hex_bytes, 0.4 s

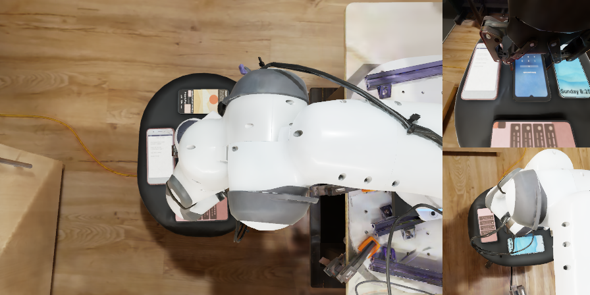R -60 1316 139, 0 100 0, 100 0 4, 82. Camera 856, 0 99 12, 100 0 0

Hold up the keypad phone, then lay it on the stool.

7F57F74B1800800800865
